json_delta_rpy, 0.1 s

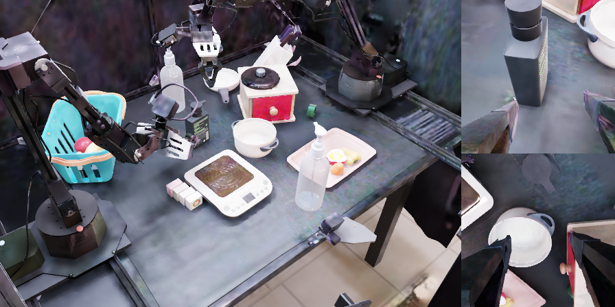R 103 31 207, 1 1 -100, 86 -52 0, 45. L 78 127 85, 34 -85 -41, -93 -37 0, 53. Camera -663 551 786, 59 -45 -67, -61 -79 0

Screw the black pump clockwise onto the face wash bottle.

{"right": {"position": {"x": -0.1, "y": 0.2, "z": -0.4}, "grip": 0.78}, "left": {"rotation": {"roll": -0.2, "pitch": 0.1, "yaw": 0.4}, "grip": 0.91}}
